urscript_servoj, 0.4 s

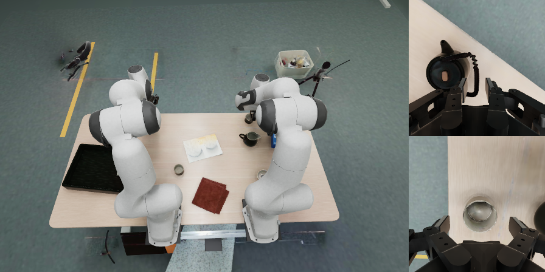R joints -2 25 0 -123 0 148 43, 570 -267 69, 0 0 -100, -100 -1 0, 85. L joints 7 23 2 -116 -1 138 -69, 596 347 129, 1 0 -100, 56 -83 0, 28. Camera -175 28 1186, 48 0 -88, -3 -100 -2
servoj([-0.0314, 0.4368, -0.0007, -2.1451, 0.0037, 2.5783, 0.7463]) # right
rq_move(0) # right
servoj([0.1249, 0.3937, 0.0359, -2.0170, -0.0199, 2.4133, -1.2092]) # left
rq_move(170) # left

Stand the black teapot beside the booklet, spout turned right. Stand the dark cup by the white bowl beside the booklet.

servoj([-0.0317, 0.5194, -0.0004, -2.1365, 0.0044, 2.6530, 0.7463]) # right
servoj([0.1240, 0.4685, 0.0367, -2.0075, -0.0248, 2.4764, -1.2130]) # left
